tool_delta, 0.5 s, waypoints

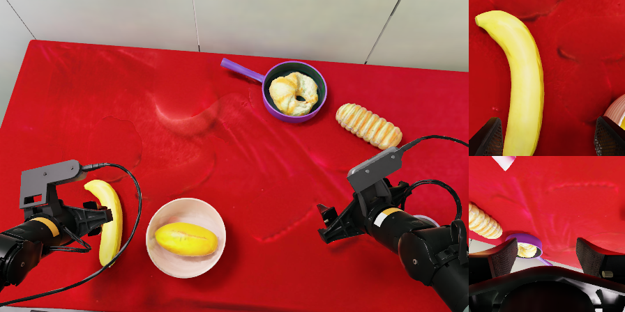R 192 702 186, -24 83 50, -87 4 -49, 76. L -263 720 159, 18 91 38, 96 -25 13, 57. Camera 863, 0 93 36, 100 0 0

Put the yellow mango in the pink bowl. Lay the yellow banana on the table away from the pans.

R499495497501498502501 L500500500500500500501
